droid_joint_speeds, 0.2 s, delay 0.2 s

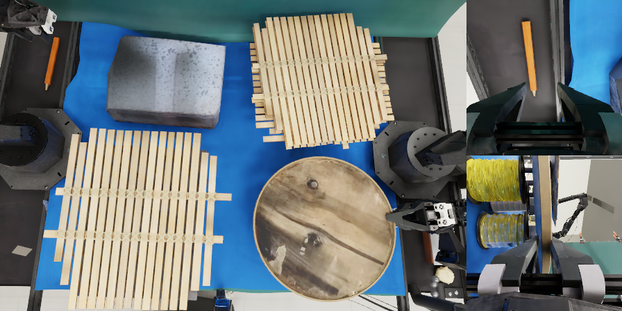R joints 122 25 69 115 -91 -86, -156 -348 119, -12 99 7, 0 -7 100, 10. L joints 91 -15 44 -2 57 7, 256 470 114, 6 -3 -100, -9 -100 3, 37. Camera -184 28 791, 23 -5 -97, 2 -100 5

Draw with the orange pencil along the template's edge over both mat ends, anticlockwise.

[0.00, 0.02, 0.00, 0.00, 0.01, 0.01, 1.00, -0.01, 0.02, 0.01, 0.00, -0.02, -0.03, 0.37]
